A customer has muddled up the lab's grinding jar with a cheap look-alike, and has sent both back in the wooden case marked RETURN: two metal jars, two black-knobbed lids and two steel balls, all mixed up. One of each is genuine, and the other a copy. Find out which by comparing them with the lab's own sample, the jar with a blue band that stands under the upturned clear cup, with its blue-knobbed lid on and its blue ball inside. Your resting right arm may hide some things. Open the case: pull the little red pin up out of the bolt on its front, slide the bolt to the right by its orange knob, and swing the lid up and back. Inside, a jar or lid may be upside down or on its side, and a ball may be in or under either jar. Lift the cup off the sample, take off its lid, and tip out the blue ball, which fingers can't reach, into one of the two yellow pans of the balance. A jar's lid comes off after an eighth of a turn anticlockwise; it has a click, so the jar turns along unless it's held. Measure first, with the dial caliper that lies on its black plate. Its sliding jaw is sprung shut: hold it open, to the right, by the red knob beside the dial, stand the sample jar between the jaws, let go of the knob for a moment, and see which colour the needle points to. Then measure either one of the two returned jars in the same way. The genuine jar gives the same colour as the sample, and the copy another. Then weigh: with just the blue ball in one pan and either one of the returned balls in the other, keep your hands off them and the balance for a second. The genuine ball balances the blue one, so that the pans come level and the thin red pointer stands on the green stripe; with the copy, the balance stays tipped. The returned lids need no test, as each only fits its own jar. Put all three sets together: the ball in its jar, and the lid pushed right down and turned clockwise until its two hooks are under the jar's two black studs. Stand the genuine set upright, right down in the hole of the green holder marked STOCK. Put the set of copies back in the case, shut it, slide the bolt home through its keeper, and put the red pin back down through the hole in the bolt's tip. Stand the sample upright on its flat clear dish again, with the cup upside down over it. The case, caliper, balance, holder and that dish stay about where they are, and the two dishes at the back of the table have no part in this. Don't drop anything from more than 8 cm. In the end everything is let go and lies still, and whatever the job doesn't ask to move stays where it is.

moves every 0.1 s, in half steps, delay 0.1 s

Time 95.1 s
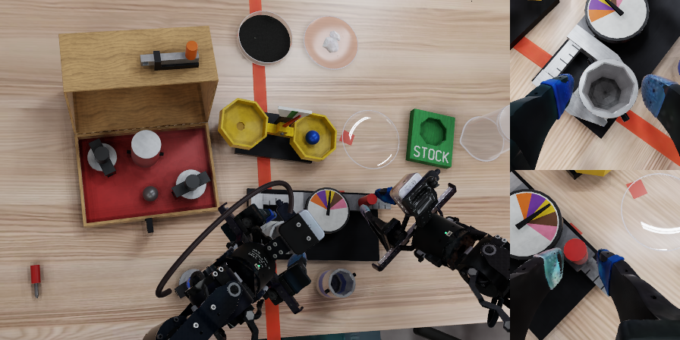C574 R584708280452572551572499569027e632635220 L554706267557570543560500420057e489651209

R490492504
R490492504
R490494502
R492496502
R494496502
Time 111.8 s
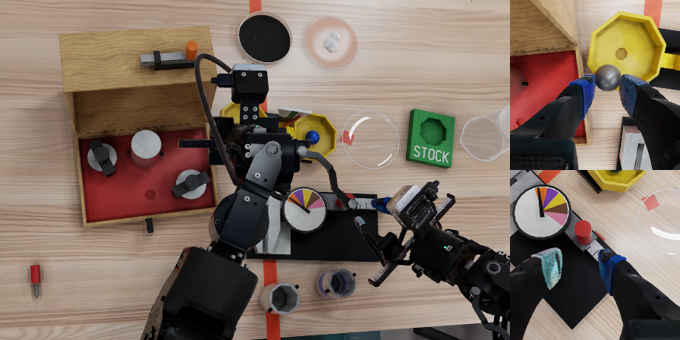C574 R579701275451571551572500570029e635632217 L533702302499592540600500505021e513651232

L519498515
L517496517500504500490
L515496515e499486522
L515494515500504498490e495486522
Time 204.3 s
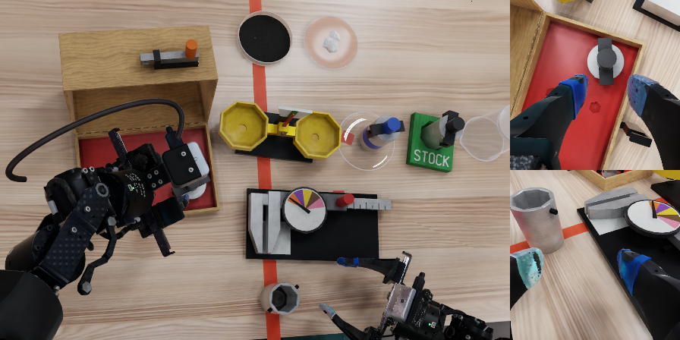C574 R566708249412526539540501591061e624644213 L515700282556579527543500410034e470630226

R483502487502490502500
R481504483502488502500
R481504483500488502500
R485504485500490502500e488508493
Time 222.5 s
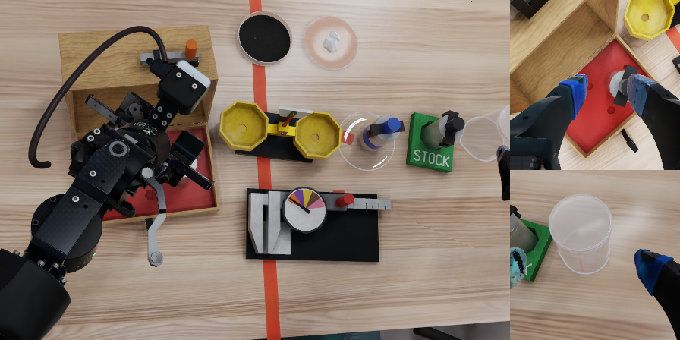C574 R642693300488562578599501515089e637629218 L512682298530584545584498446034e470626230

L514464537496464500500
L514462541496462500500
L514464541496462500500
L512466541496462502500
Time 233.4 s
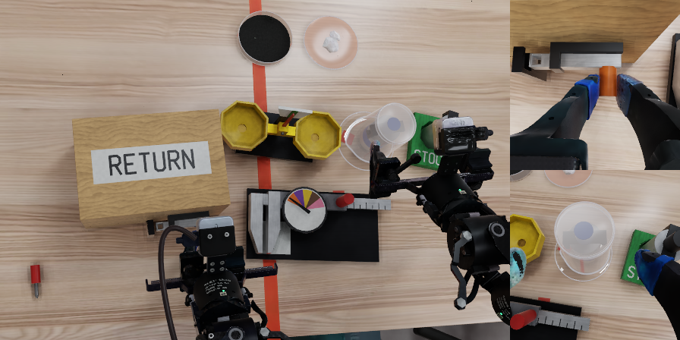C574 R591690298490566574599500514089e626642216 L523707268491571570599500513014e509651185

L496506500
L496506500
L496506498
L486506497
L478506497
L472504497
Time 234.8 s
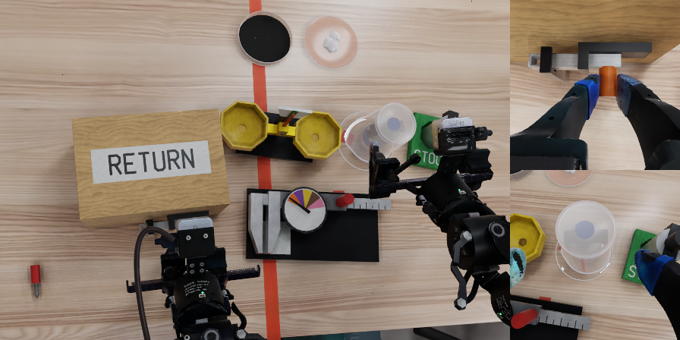C574 R591690298490566574599500514089e626642216 L518707267493571570599498512014e505650184

L486502499
L486502499
L486502499
L488502499
L488502499
L488502499
L488502499
L488502499
L492502500500496504514
L494502500
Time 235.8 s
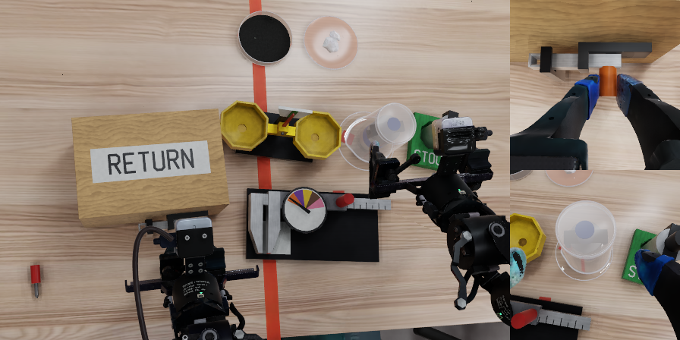C574 R591690298490566574599500514089e626642216 L517708267492572569599498512016e505650183

L498498494
L508494490502502500492
L508494490502502498491
L504492498502502498494
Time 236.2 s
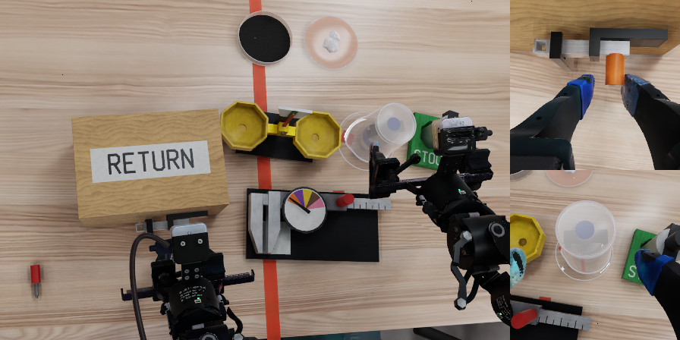C574 R591690298490566574599500514089e626642216 L516709265490573568599500515021e505650182

L498494502
L492494504
L488494503
L490494504
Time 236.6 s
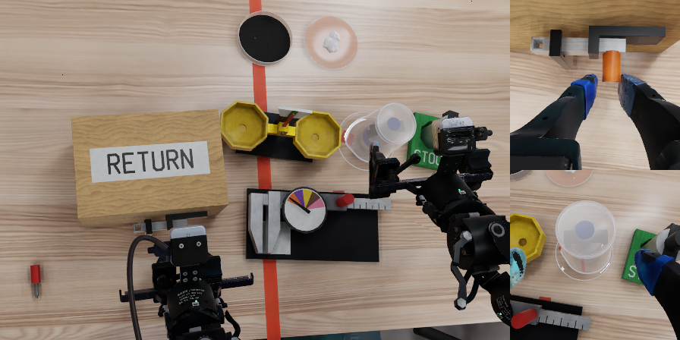C574 R591690298490566574599500514089e626642216 L516709264491573568599499513019e504649182

L494494504
L496494504
L496494504
L498496504
L498496504
L498496504
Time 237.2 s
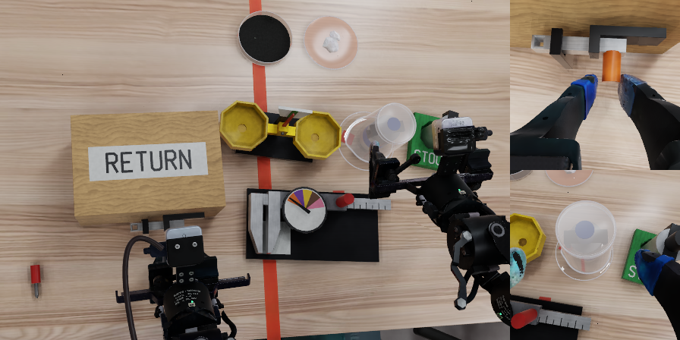C574 R591690298490566574599500514089e626642216 L515708264491573568599499513019e503649182

L498496504
L500496504
L500496504
L500496504
L500498502
hold
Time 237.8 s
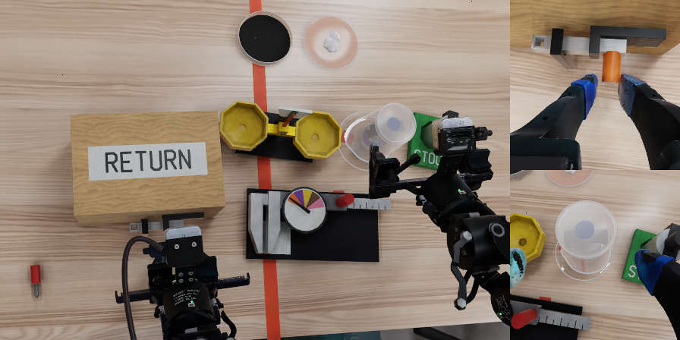C574 R591690298490566574599500514089e626642216 L514708264491573568599499514019e503649181

hold
hold
L504488490500500500508
L507478480500500500508
L509462468498502500509
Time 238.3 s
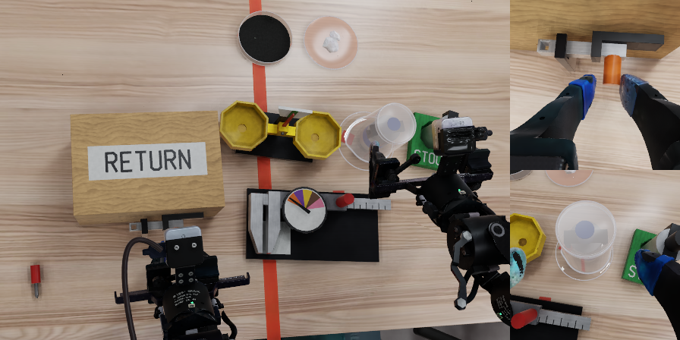C574 R591690298490566574599500514089e626642216 L514707264490571569599500515021e503649181

L514454459496504498505
L485472471482504493500
L459498482464502490500
L440504497462502494500e469508527
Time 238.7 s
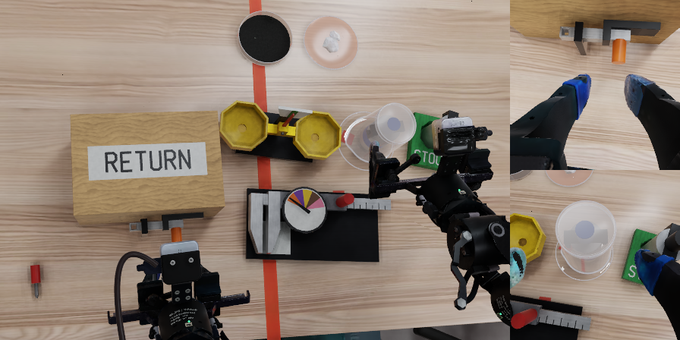C574 R591690298490566574599500514089e626642216 L510700257490578562599501515029e499644176

L444500503464502492500e470510537
L444506499462502492500
L440508499464502492500
L440514497462502492500
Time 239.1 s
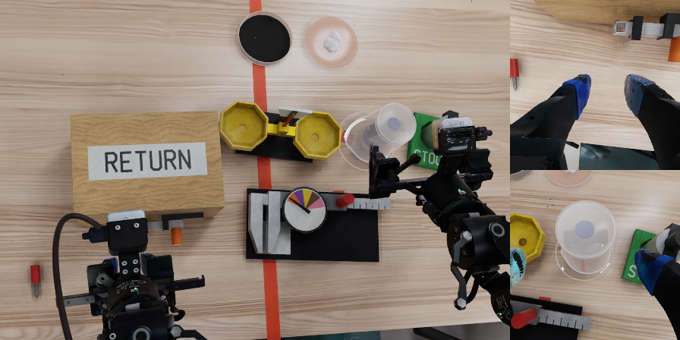C574 R591690298490566574599500514089e626642216 L497700257493591540599501514029e491646184

L438516495460502494500
L438516495460502494500
L438518495460502492500
L442516495462500492500
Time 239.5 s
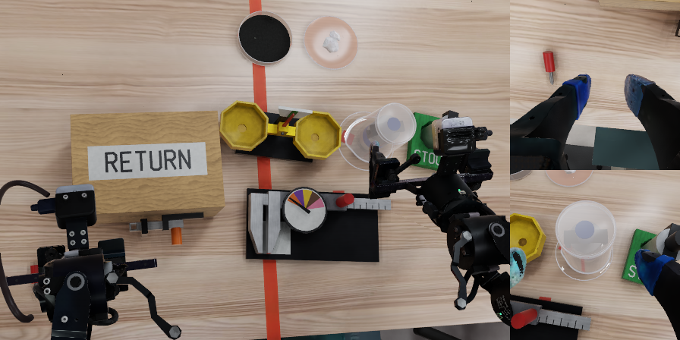C574 R591690298490566574599500514089e626642216 L484703256497599514599501514029e483645195

L452514494466500494500e465482558
L466514492472502495500e468478549
L480510491482504497500
L488508491486502495500
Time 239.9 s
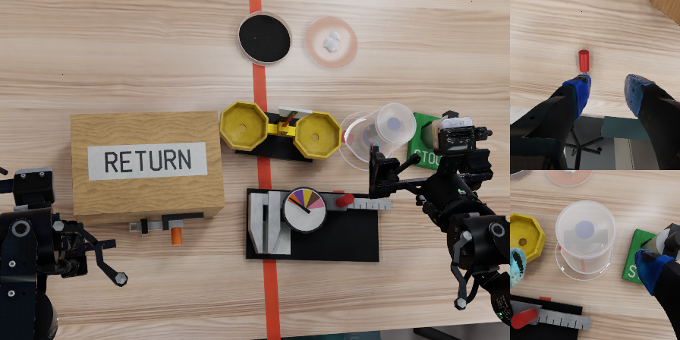C574 R591690298490566574599500514089e626642216 L474705257499600496599502515029e477643206

L490510492484502493500
L486508493484502495500e485484529
L490506494486502495500e481480525
L486506493488502497500
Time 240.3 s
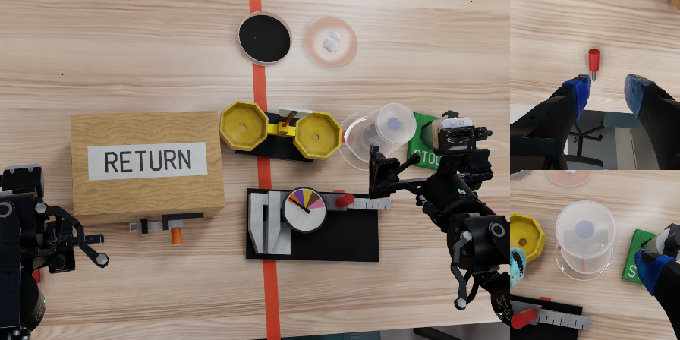C574 R591690298490566574599500514089e626642216 L471706256501599488599501514029e475641211

L490506494488502497500
L492506492488502495500
L494506492488504495500
L500506492492504496500e491488514
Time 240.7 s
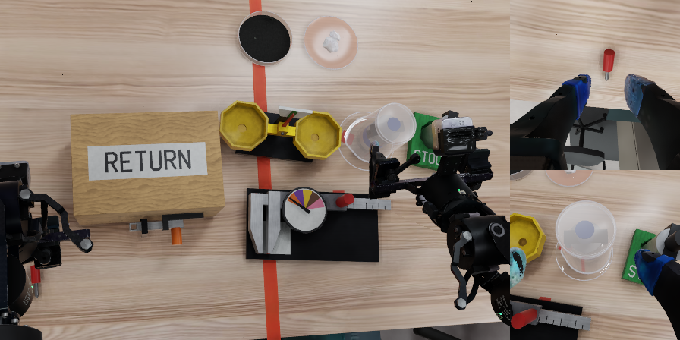C574 R591690298490566574599500514089e626642216 L467706256501598482599502515029e474639214

L508506494496502496500e492490508
L502502492
L502502496
L504502496
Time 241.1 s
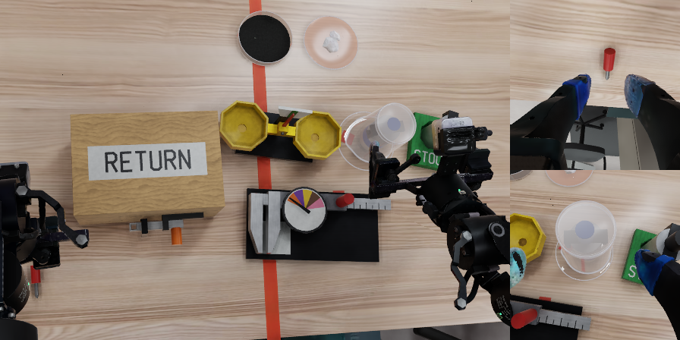C574 R591690298490566574599500514089e626642216 L467707256502598481599501514029e473638215

L504504494
L504502496
L504502496
L504502498
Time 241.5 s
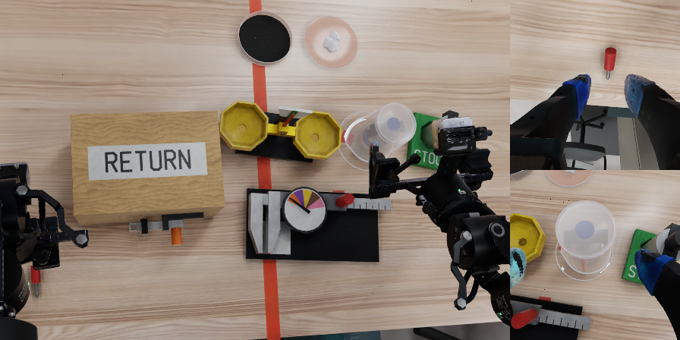C574 R591690298490566574599500514089e626642216 L467707255502598480599501514029e473638215

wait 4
L506518496
L512534491500498500500
L511548486
L503548488
L499534488
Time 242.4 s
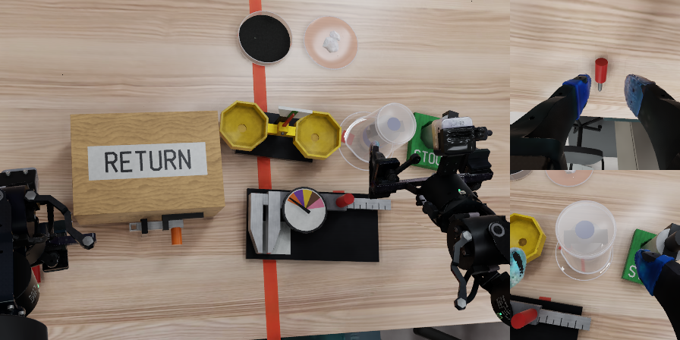C574 R591690298490566574599500514089e626642216 L470713255503598481599499515029e475640216

L498520494
L496514498e498496508
L498508500e496494508
L498504500
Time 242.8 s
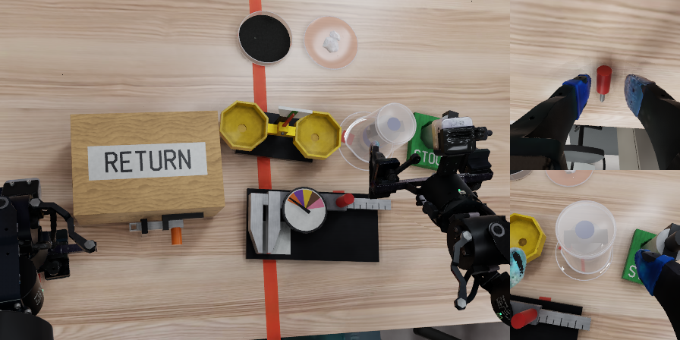C574 R591690298490566574599500514089e626642216 L469718253503598479599500514029e476641217

L496502500500498502471
L496504500500498502471
L496504498500498502484
L496504498500498502490
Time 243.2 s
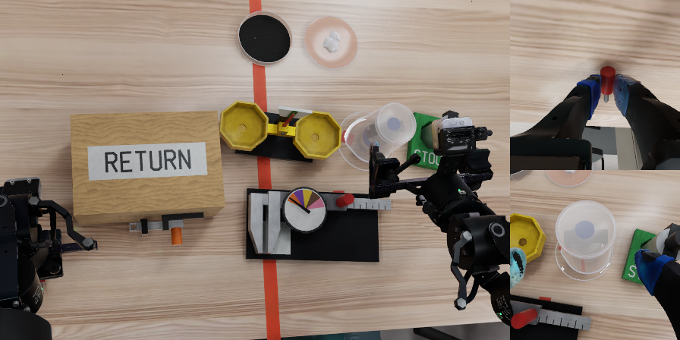C574 R591690298490566574599500514089e626642216 L470718253504598479599499515011e476641217

L496502500500500502490
L496502502502500502490
L496494500
L496486502
L498468500
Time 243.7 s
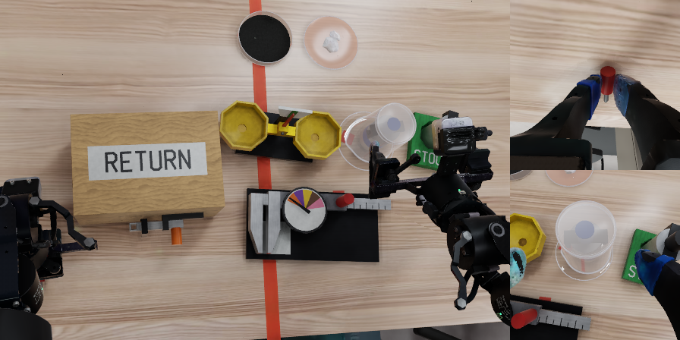C574 R591690298490566574599500514089e626642216 L470717253504598480599499515011e476640217

L498454500
L498468502
L502488502
L502498498
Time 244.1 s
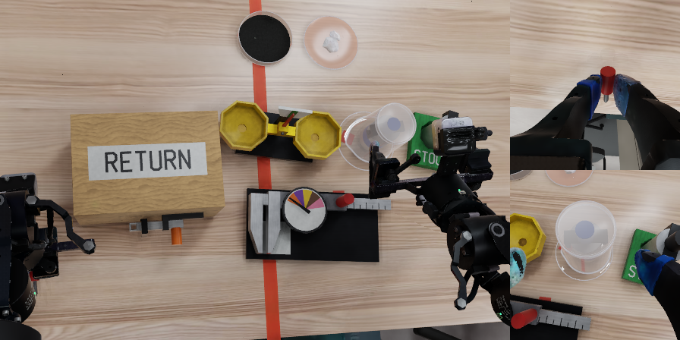C574 R591690298490566574599500514089e626642216 L469712253502598480599501514011e473638215

L502498498
hold
hold
hold
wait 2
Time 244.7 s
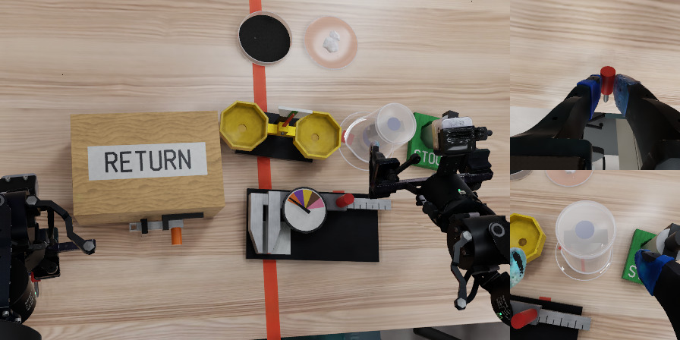C574 R591690298490566574599500514089e626642216 L469712253503598480599500514011e473638213

hold
L514492499516500503490
L526484497532500505490
L534480494538504504490
L536480494538506504490
L534480494538504504490
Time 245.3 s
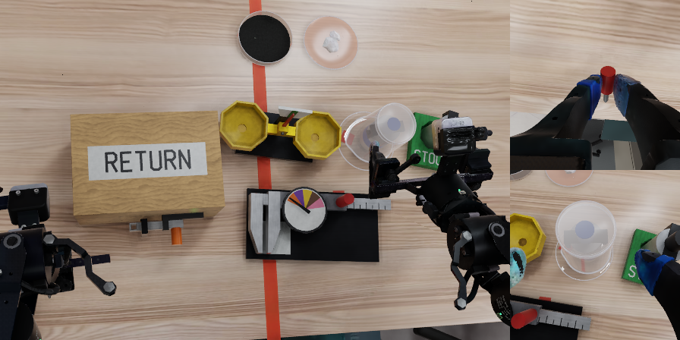C574 R591690298490566574599500514089e626642216 L474709253500600502599500515011e470635203

L534480494538504504490
L532480497538504506490
L534482500538504506490
L534482506538502504490
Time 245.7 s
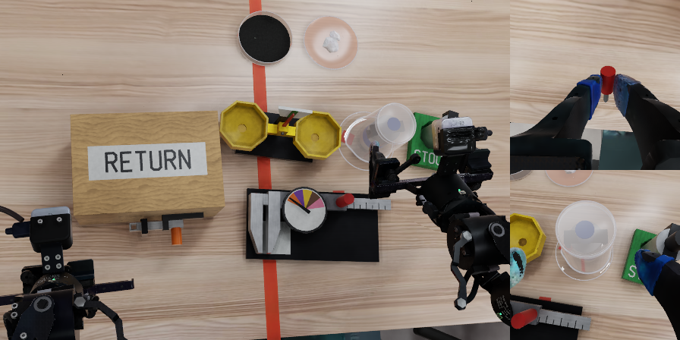C574 R591690298490566574599500514089e626642216 L480705252497597526599499513011e469631192

L534484506538502502490
L530482511540502504490
L530484511538502504490
L527484515538502504490
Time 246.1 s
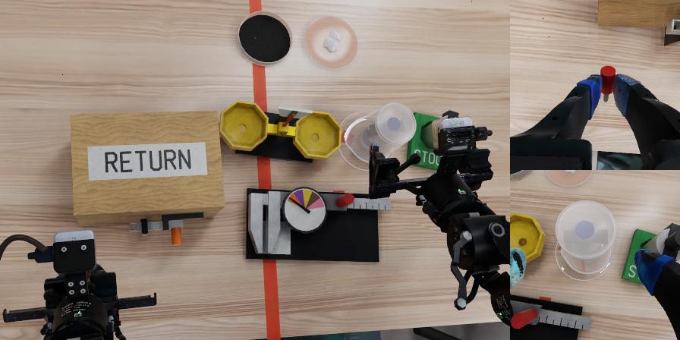C574 R591690298490566574599500514089e626642216 L486700255495583555599499511011e474630182

L529486517538502504490
L529488519536502504490
L527490519536502504490
L527490523538502504490
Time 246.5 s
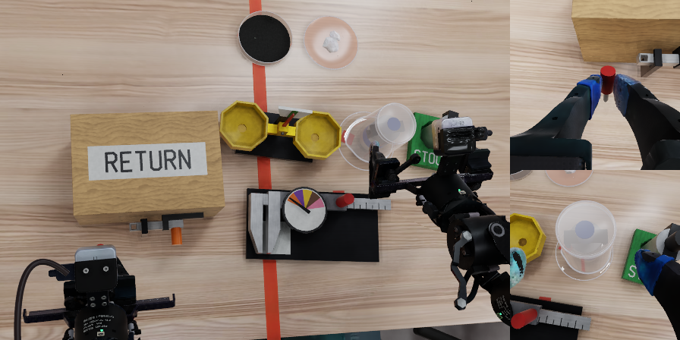C574 R591690298490566574599500514089e626642216 L491696260492564577599500510011e480633178

L529490523536502504490
L529486529538502504490
L527486529538504504490
L517496517522502503490
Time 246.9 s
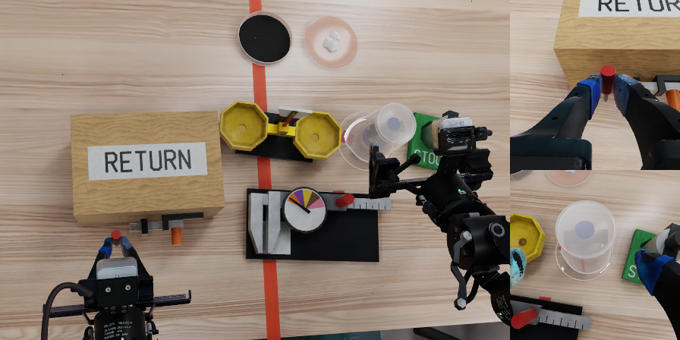C574 R591690298490566574599500514089e626642216 L496693265491540591600501509011e487639177

L515498513518502503490
L519490517524502503490
L521492517522502501490
L515496513514502501490
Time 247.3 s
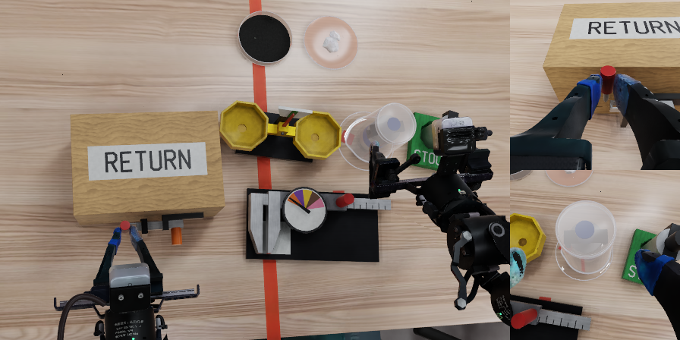C574 R591690298490566574599500514089e626642216 L498691268491526596600502509011e491642179

L510506506506502500490
L508512504
L508516502
L508514502
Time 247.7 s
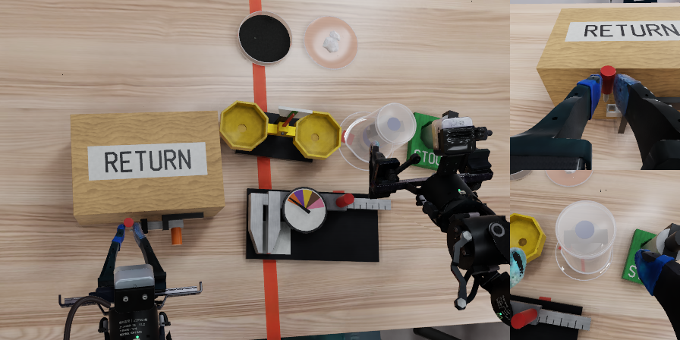C574 R591690298490566574599500514089e626642216 L499692269490522597600502509011e493644180

L508510502
L508504504
L508500504
L508500502
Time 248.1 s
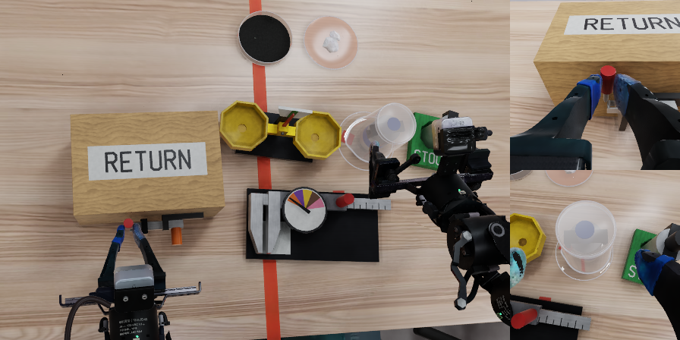C574 R591690298490566574599500514089e626642216 L498694269490522597600502510011e493645181

L508500502
L508500502
L504500502
hold
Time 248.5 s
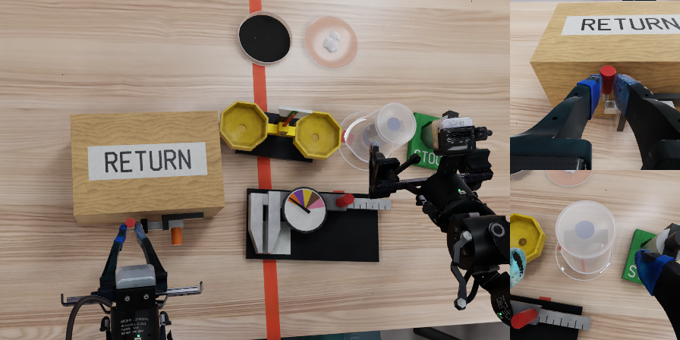C574 R591690298490566574599500514089e626642216 L499694269491521597600502509011e494645181

hold
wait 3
L506502500
L512504501
L508506500
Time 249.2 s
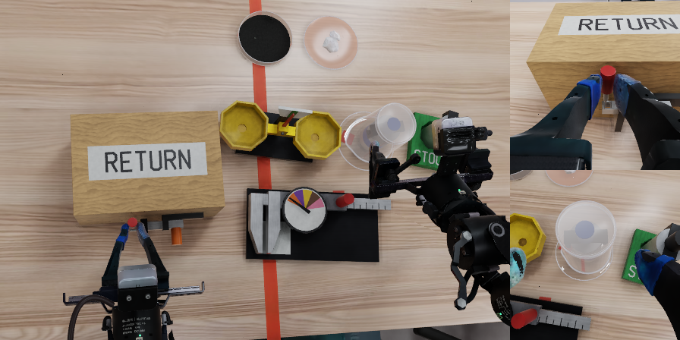C574 R591690298490566574599500514089e626642216 L500694269492521597600501508011e494646181

L500508500
L496512500
L498514500
L498510500
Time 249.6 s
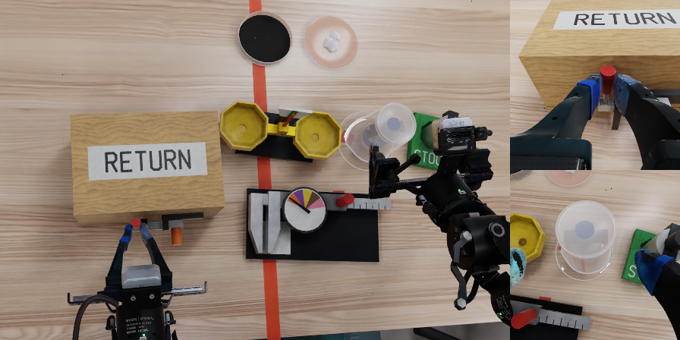C574 R591690298490566574599500514089e626642216 L501696269491521597600501508011e495647182

L498510500
L500514500
L500518500
L500516500
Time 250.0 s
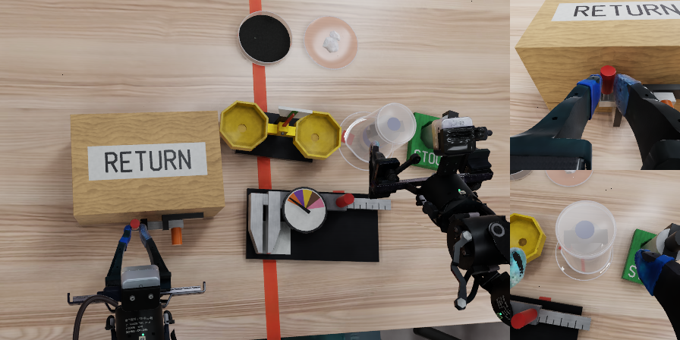C574 R591690298490566574599500514089e626642216 L501698269491521597600502509011e496648183

L500510500
hold
hold
hold
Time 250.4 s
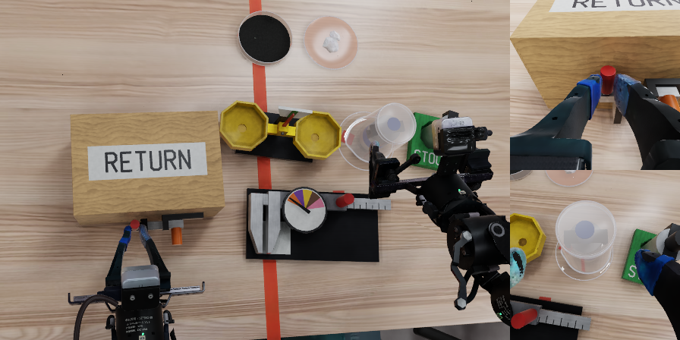C574 R591690298490566574599500514089e626642216 L501700269491521597600502509011e496648184

hold
L500500500500500500514
L500500500500500500514
L500500500500500500511
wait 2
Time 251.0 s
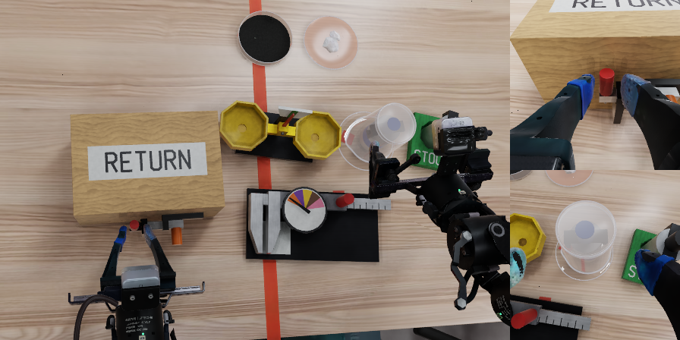C574 R591690298490566574599500514089e626642216 L501700269491521597600502509023e496648184

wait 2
L501496482
L502492464
L502478460
L500466466
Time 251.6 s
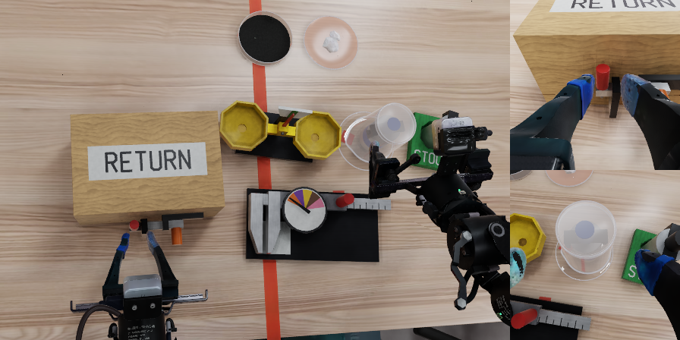C574 R591690298490566574599500514089e626642216 L502699266492521598600500508024e496647182

L497456472
L495456472
L495472482
L496490494
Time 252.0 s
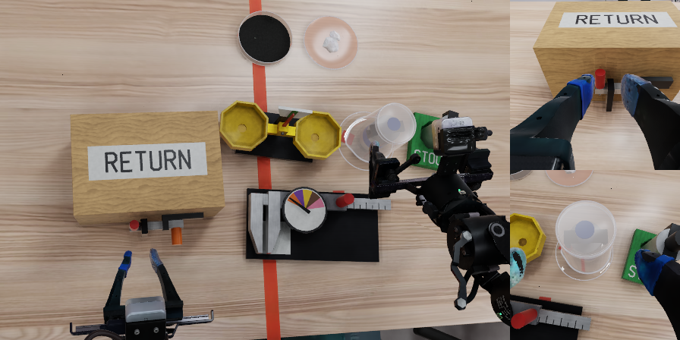C574 R591690298490566574599500514089e626642216 L503691260492521598600500508024e494641175

L494498498
L494500498
L494500498
L494500498
L496500498
hold
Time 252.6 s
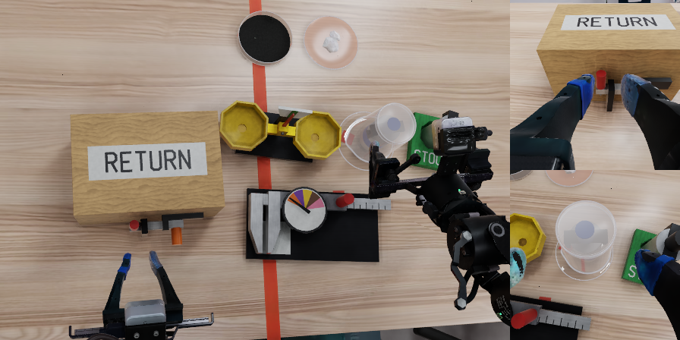C574 R591690298490566574599500514089e626642216 L502691260492521597600501508024e493641174

hold
hold
hold
hold
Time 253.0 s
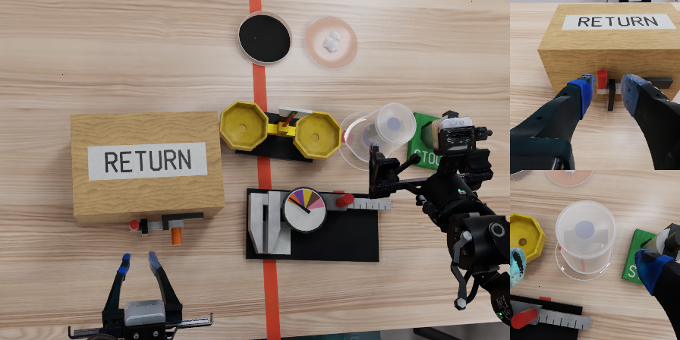C574 R591690298490566574599500514089e626642216 L502690260492521597600501508024e493641174

hold
hold
hold
hold
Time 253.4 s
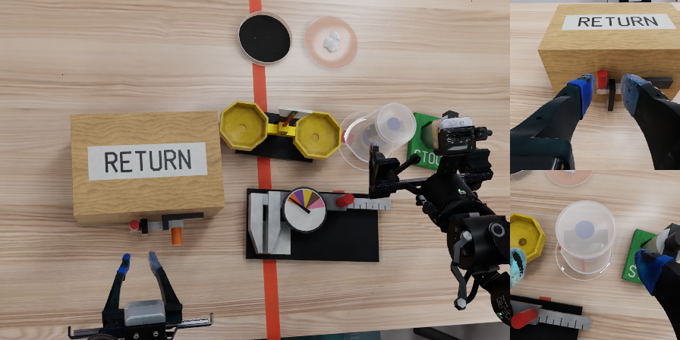C574 R591690298490566574599500514089e626642216 L502690260492521597600501508024e493641174

hold
hold
hold
hold
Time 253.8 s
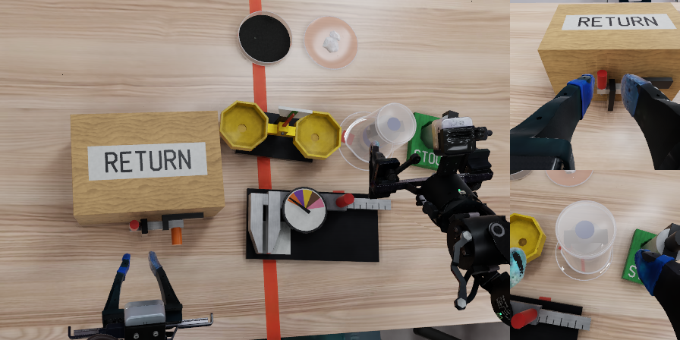C574 R591690298490566574599500514089e626642216 L502690260492521597600501508024e493640174

done
